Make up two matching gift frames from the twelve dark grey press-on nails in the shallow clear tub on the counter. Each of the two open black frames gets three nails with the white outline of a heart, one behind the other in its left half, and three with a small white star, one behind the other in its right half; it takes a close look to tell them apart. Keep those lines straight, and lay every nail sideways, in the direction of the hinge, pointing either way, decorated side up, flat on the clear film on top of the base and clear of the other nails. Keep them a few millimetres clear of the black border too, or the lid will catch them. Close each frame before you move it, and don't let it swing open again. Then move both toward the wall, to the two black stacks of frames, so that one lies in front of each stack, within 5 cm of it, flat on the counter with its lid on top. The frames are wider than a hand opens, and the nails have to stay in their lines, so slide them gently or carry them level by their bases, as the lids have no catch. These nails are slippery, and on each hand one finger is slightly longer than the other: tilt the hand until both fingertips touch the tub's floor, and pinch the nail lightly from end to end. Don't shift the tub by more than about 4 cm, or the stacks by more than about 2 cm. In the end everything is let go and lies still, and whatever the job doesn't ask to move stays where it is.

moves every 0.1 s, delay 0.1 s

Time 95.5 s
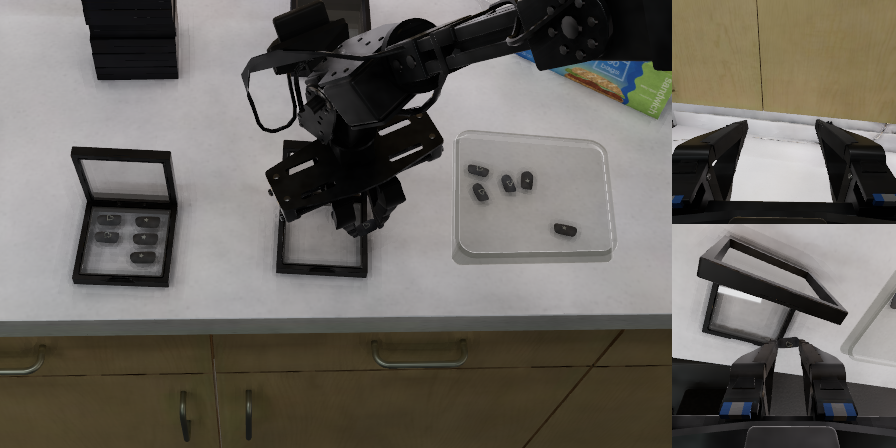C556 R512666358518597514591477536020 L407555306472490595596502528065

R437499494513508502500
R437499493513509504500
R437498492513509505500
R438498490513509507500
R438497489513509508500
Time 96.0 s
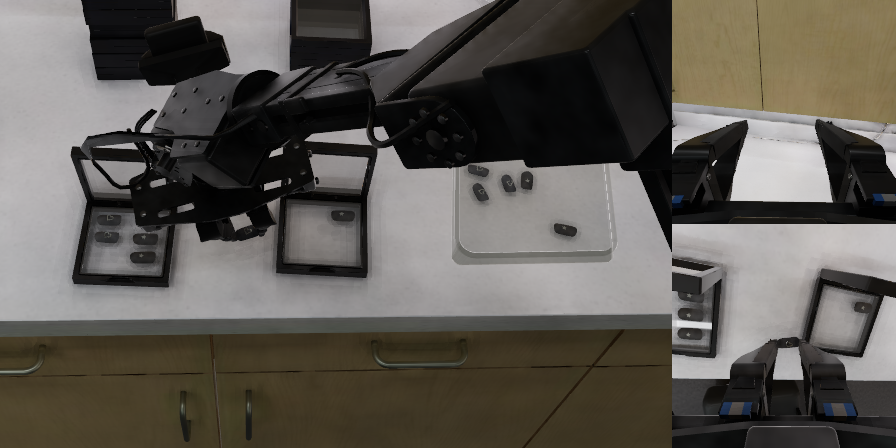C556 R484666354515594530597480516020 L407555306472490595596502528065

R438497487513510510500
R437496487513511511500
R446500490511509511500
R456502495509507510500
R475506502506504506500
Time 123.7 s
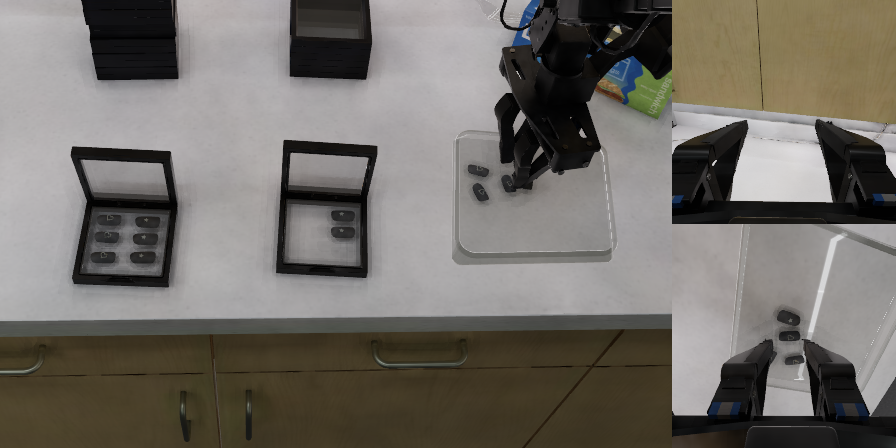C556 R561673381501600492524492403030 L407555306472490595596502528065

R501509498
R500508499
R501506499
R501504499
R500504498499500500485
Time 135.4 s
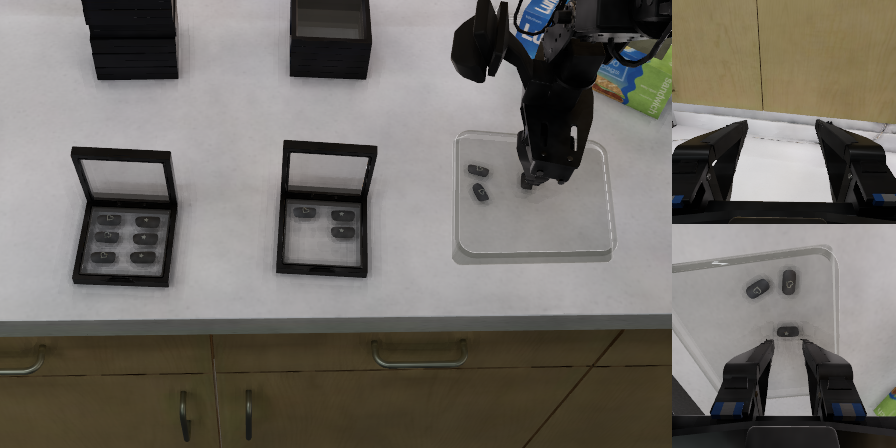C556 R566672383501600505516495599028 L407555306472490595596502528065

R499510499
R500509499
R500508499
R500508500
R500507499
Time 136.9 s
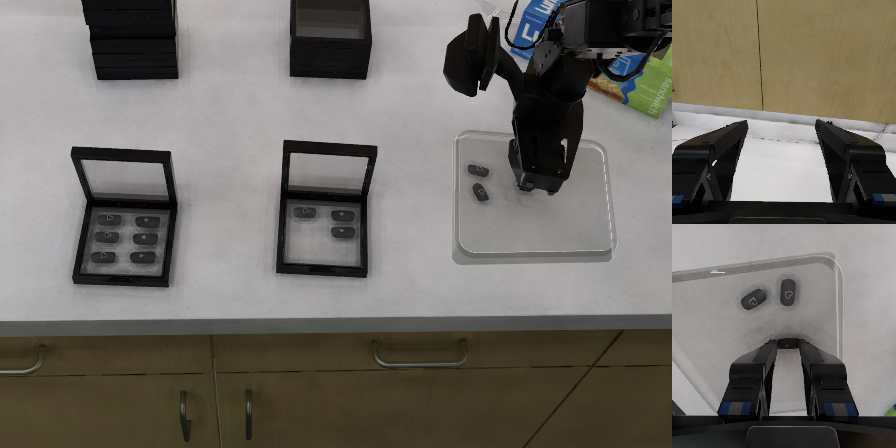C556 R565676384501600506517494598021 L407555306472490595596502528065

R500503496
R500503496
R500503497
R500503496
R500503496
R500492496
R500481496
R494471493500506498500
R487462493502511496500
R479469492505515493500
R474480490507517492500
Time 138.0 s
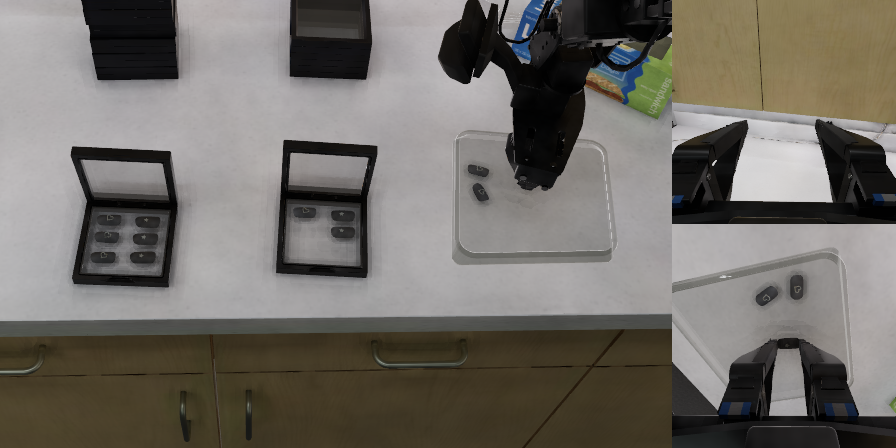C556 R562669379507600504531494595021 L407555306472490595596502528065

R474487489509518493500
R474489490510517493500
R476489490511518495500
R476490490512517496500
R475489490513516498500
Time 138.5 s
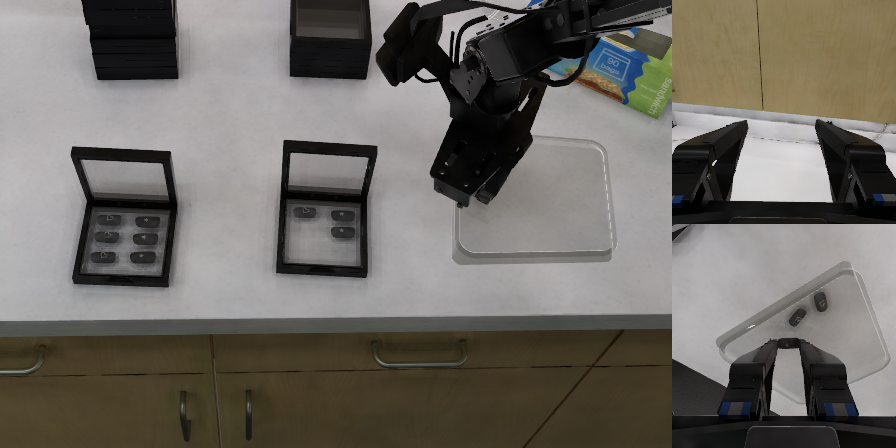C556 R551669372520597512558478579021 L407555306472490595596502528065

R475490490514516499500
R474490490515516501500
R474490491515515503500
R474490490514514505500
R474490490514514506500
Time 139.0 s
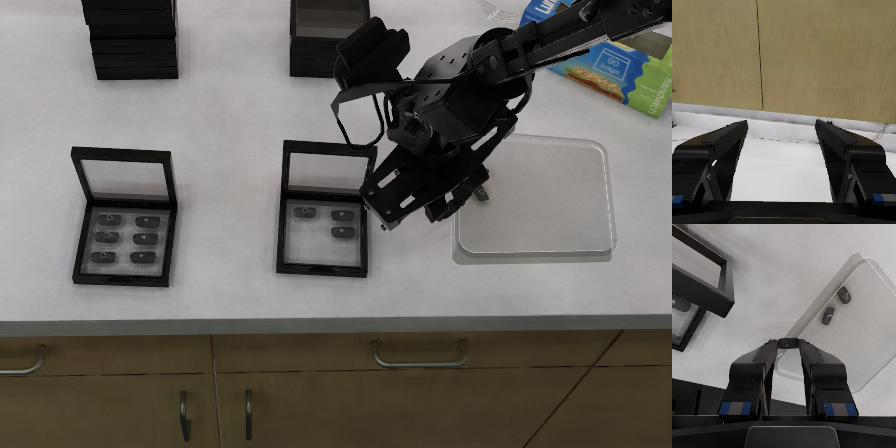C556 R538668365524593527580466550021 L407555306472490595596502528065

R474490490514514508500
R473491490513514509500
R473491490513514511500
R473491489512514512500
R473491488511513514500
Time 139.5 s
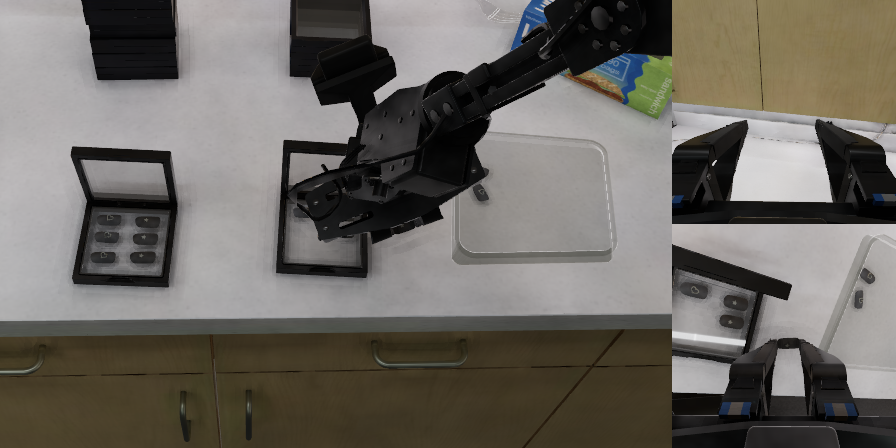C556 R527668359518591538594473520021 L407555306472490595596502528065

R474492488510514514500
R474495491508513515500
R475499492507512515500
R484503499505508510500
R492507503503503505500
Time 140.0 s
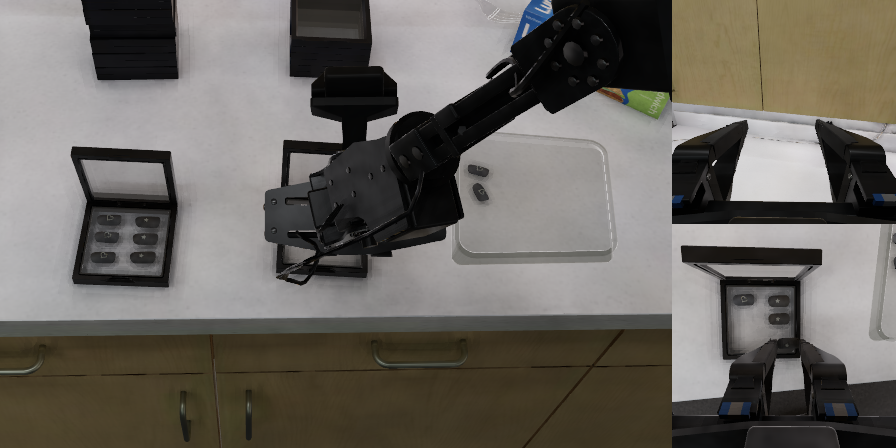C556 R516668356507589546600493498021 L407555306472490595596502528065

R499509504
R500507506
R501503506
R501501505
R502499504
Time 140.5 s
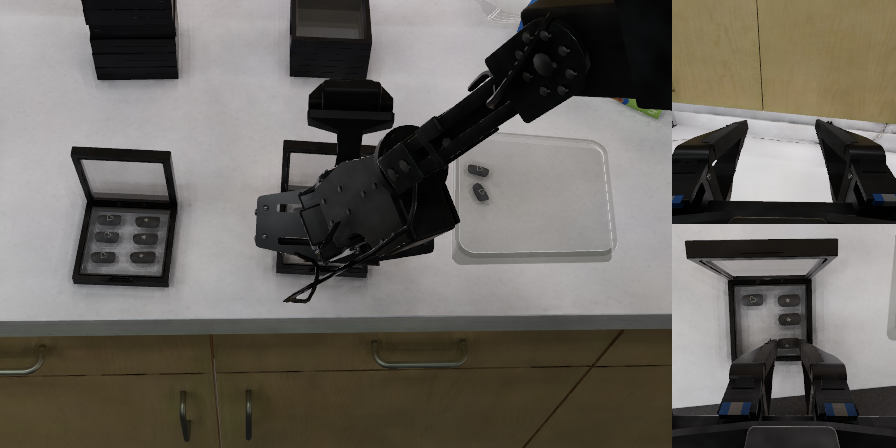C556 R515671356506589546600494499021 L407555306472490595596502528065

R502499504
R502499504
R502499504
R503499503
R503500502
R503500502
hold
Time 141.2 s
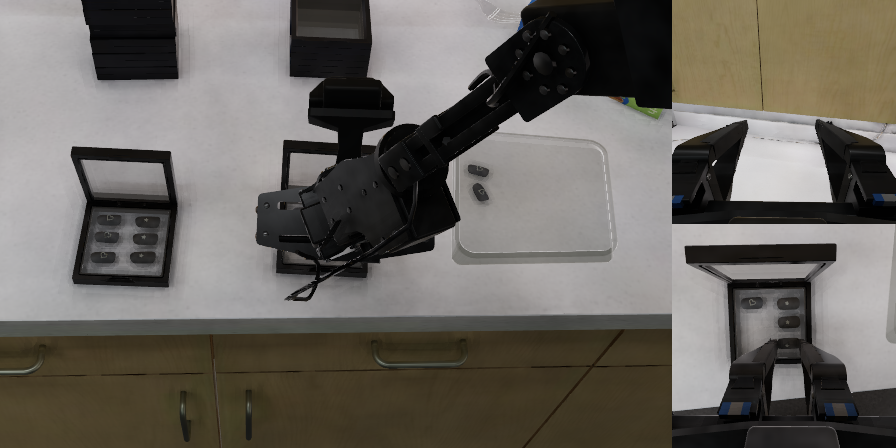C556 R516671357506588547600494499021 L407555306472490595596502528065

hold
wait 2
R500502500
R500505500
R500506500
R500505500
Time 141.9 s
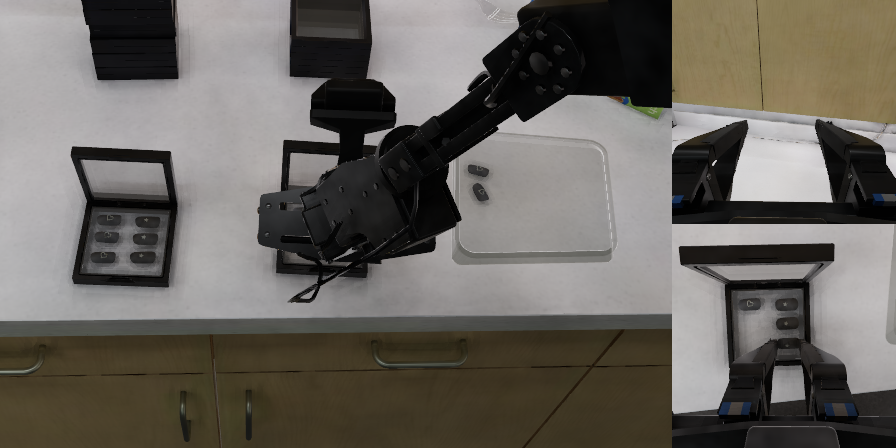C556 R516672357507588547600493498021 L407555306472490595596502528065

R499503500
hold
hold
hold
hold
R500500499500501500514
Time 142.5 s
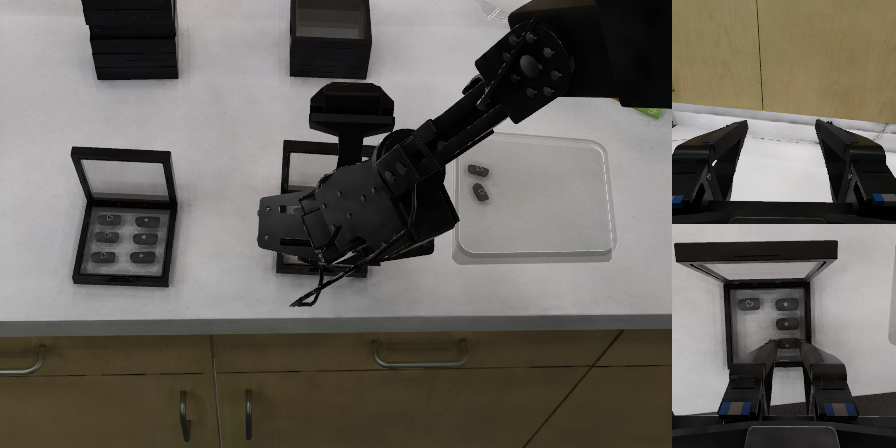C556 R516673357507588547600493498021 L407555306472490595596502528065

R500500499500501500506
hold
hold
hold
hold
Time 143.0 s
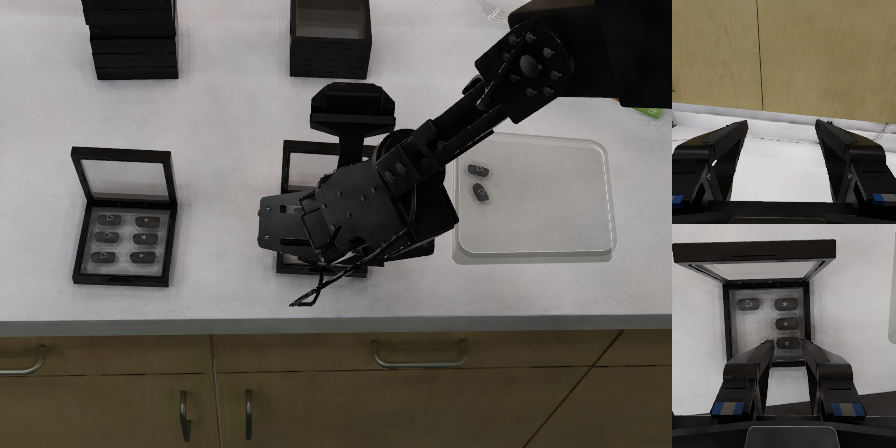C556 R516673357507588546600493497028 L407555306472490595596502528065

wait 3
R499491496
R498483491
R507472491499506499500
R515464496499512498500
R529474507497522498500
R537484517495528498500
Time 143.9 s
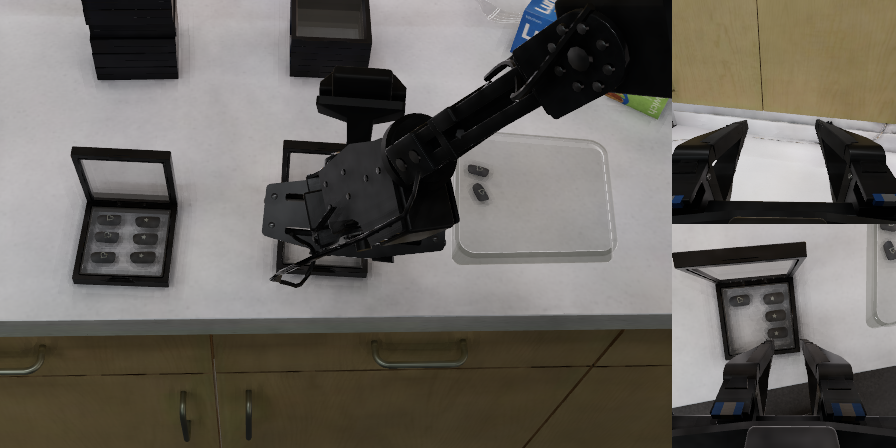C556 R522665355518590541598489481028 L407555306472490595596502528065

R541490526493532500500
R541492529492533502500
R538496527490532505500
R536499526489531507500
R534499526489530511500
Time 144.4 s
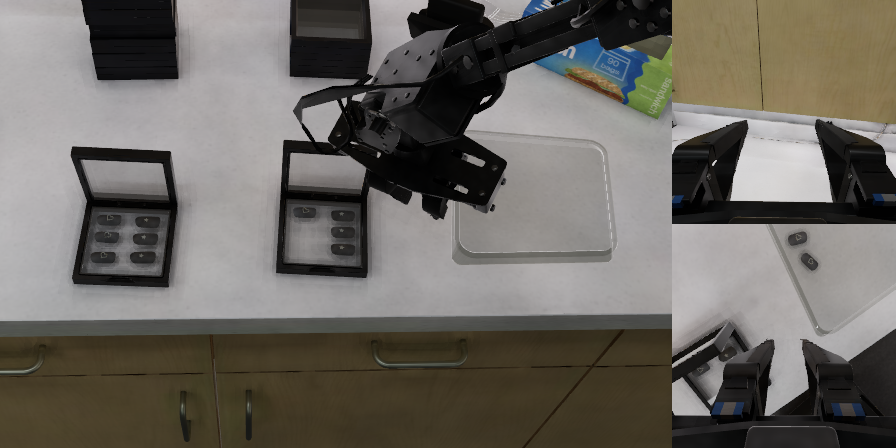C556 R538662365528594518581487443028 L407555306472490595596502528065

R532499527490529513500
R531499527490528516500
R531500528490526518500
R523510523493519515500
R516520517496513511500
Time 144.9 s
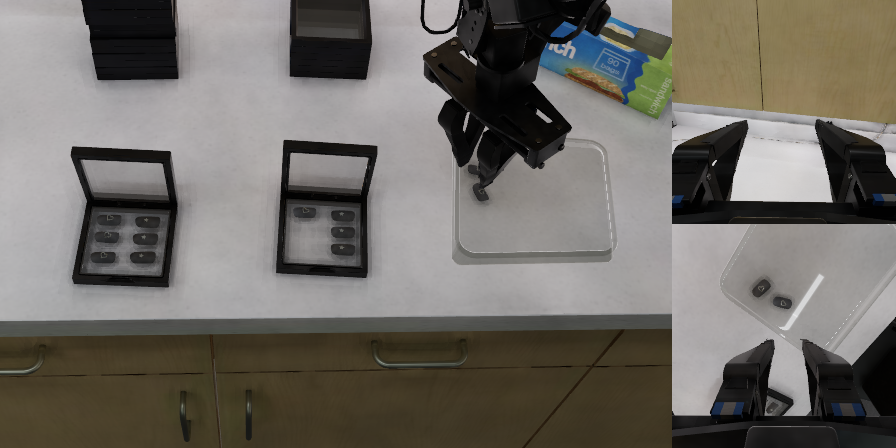C556 R551664375508599494555490417028 L407555306472490595596502528065

R507521509499506506500
R501516506501501502500
R500507505
R500501505
R500498505
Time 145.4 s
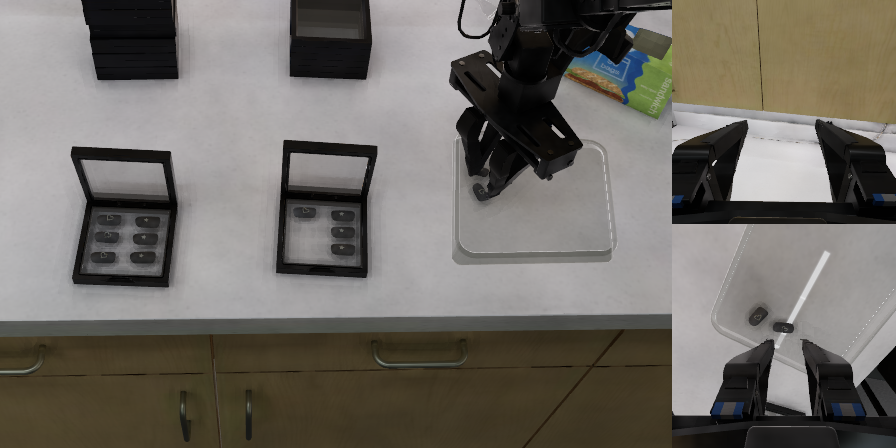C556 R552671376503600491551491415028 L407555306472490595596502528065

R500498505
R500498505
R500499503
R501499502
hold
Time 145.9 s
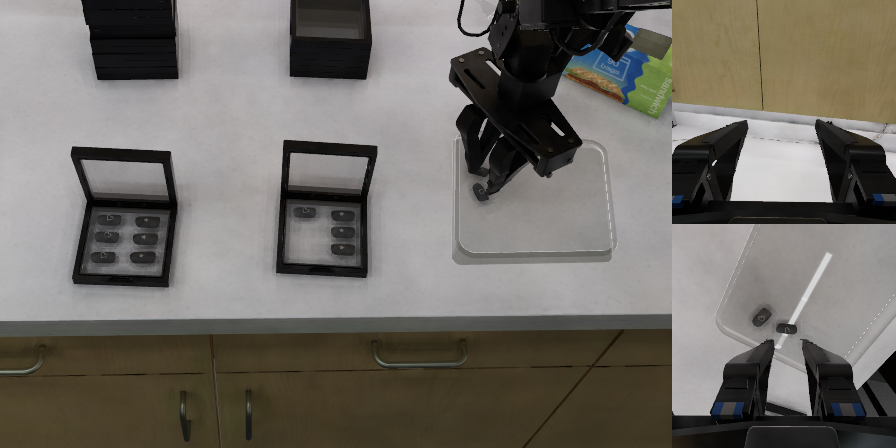C556 R552670377503600493552492415028 L407555306472490595596502528065

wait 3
R501505500500502501500
R503508500
R503509500500503500500
R504509499
R503510499
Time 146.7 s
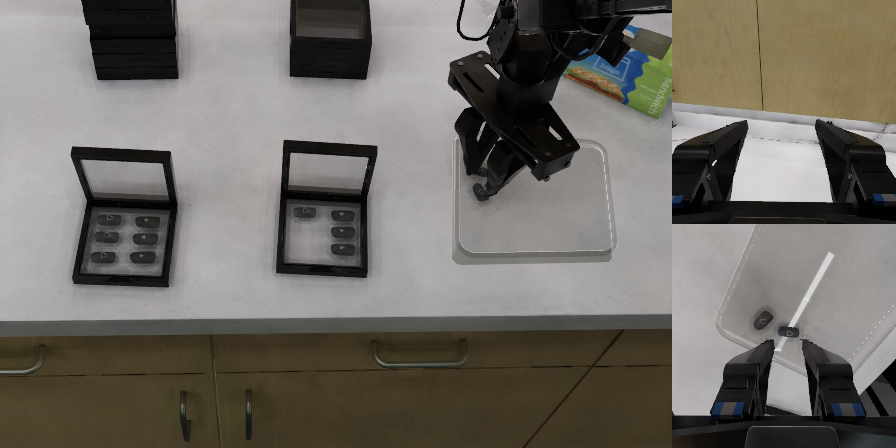C556 R552673377503600493551493414028 L407555306472490595596502528065

R502509500
R503509500
R503509500
R503507499
R503505498
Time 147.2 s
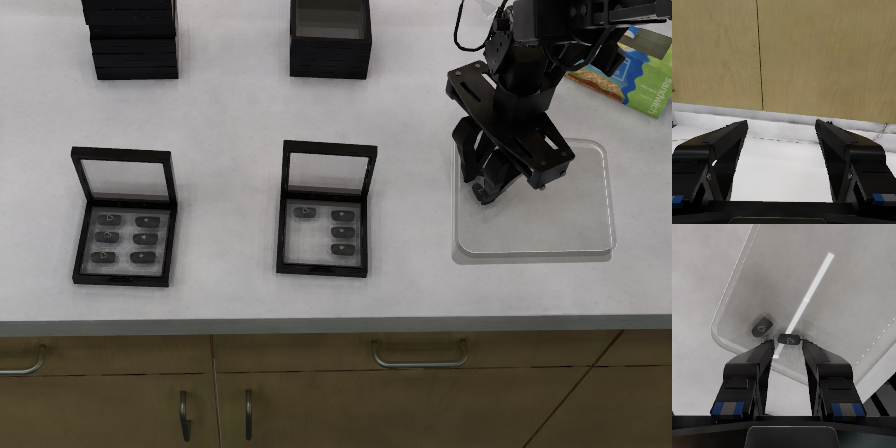C556 R552676377503600493551493414027 L407555306472490595596502528065

R503504498500501500488
R503504498499501500488
R503504497499501500494
R503503497
R503503497
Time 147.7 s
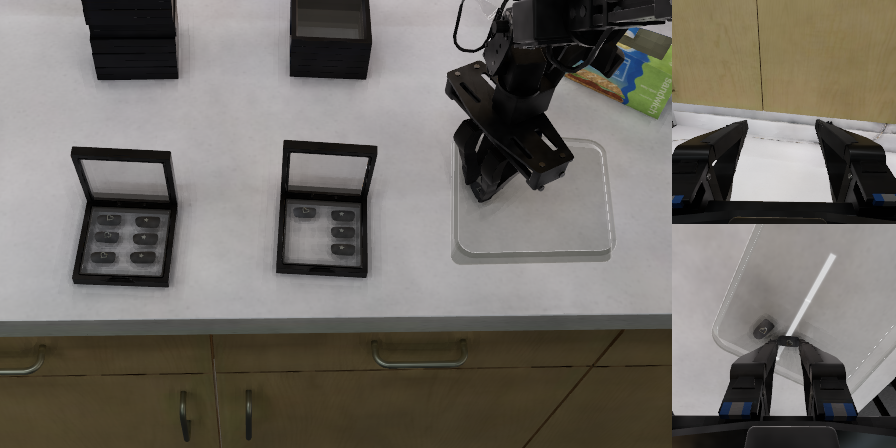C556 R552676378502600494551494414020 L407555306472490595596502528065

R503503497
R503503497499501500506
R503503497
R503503497
R503502497
R503502497
R503503497
R503503497
R503502497
R502491498
R502479500
R493470493500494496500
R483462489504487492500
R471469480506478488500
R461480474507471487500
R458487472508468487500
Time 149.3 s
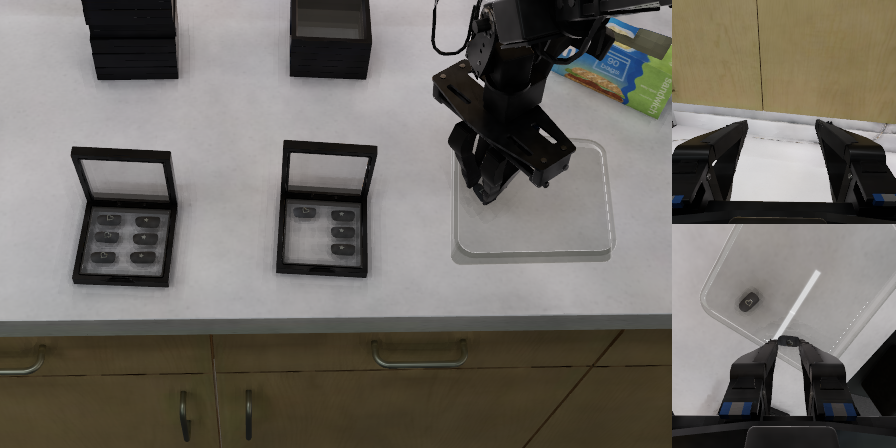C556 R546669368519598498569485429020 L407555306472490595596502528065

R460489473509468489500
R461490476510468491500
R460490478510467493500
R457490483510467495500
R454490487511466497500
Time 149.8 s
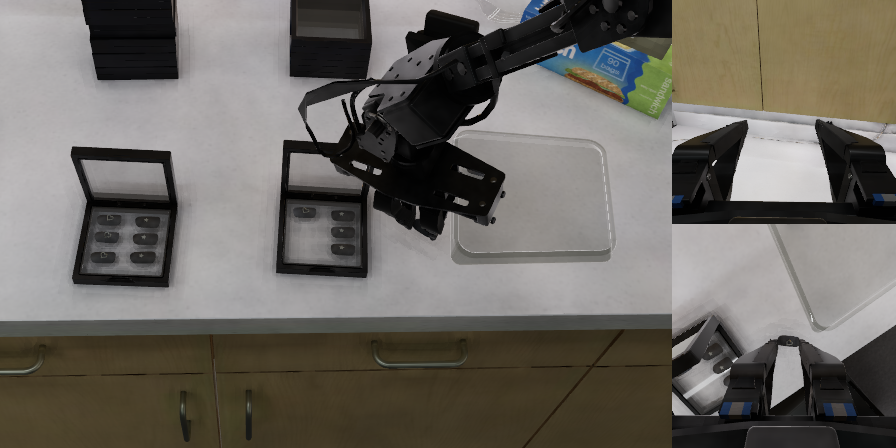C556 R530668358527594522592482466020 L407555306472490595596502528065

R449491494512467500500
R444491499512467502500
R447494504511471503500
R451497506509474504500
R467504507506483503500
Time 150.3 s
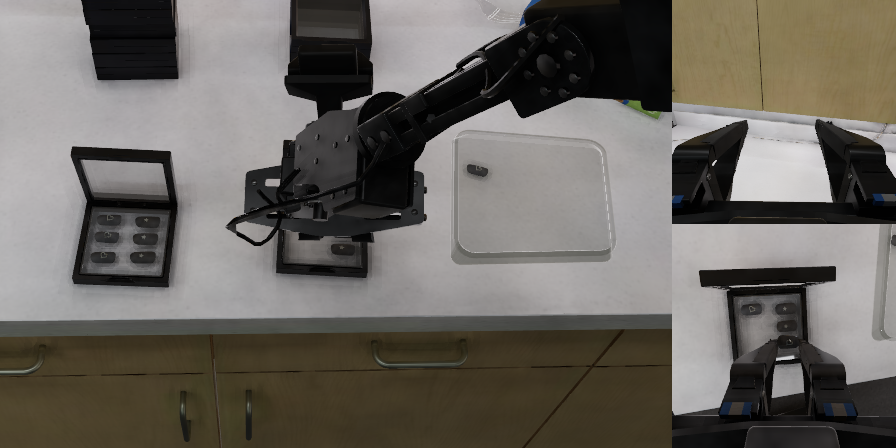C556 R510667359510589545599487505020 L407555306472490595596502528065

R480509508504491502500
R489509507502496501500
R493506505
R495503504
R496500503
